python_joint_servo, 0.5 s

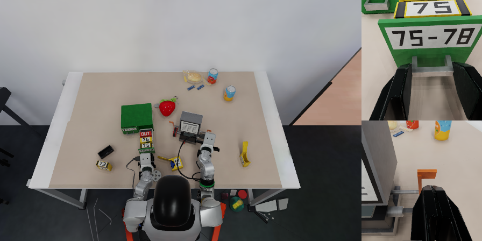R joints -34 -2 -5 -26 15 68 -26, 392 -156 123, 93 -18 -33, -20 -98 0, 0. L joints 2 10 -7 -38 -19 49 27, 304 160 31, 90 15 -41, 17 -99 -1, 40. Camera -108 -15 1107, 51 1 -86, 5 -100 2
right.servo_j([-0.602, -0.029, -0.092, -0.454, 0.257, 1.182, -0.459])
right.gripper.move(0.000)
left.servo_j([0.027, 0.166, -0.124, -0.671, -0.336, 0.851, 0.469])
left.gripper.move(0.040)

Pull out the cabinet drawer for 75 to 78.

left.servo_j([0.042, 0.164, -0.125, -0.674, -0.344, 0.864, 0.464])
left.gripper.move(0.037)
